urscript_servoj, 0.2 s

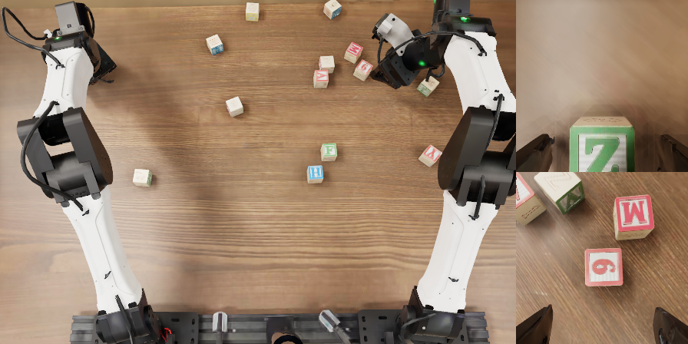R joints -7 138 118 -53 -27 -54, 542 -240 71, 32 42 -85, 78 -63 -1, 59. L joints 13 148 124 -43 -15 -26, 564 429 20, 33 34 -88, 69 -73 -2, 58. Camera 25 27 895, 32 1 -95, -1 -100 -1
servoj([-0.1223, 2.4069, 2.0635, -0.9166, -0.4689, -0.9419]) # right
rq_move(89) # right
servoj([0.2290, 2.5790, 2.1697, -0.7439, -0.2648, -0.4600]) # left
rq_move(91) # left

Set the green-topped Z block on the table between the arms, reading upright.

servoj([-0.1348, 2.4219, 2.0989, -0.9341, -0.5142, -0.9704]) # right
rq_move(88) # right
servoj([0.2375, 2.5791, 2.1720, -0.7304, -0.2608, -0.4595]) # left
rq_move(89) # left
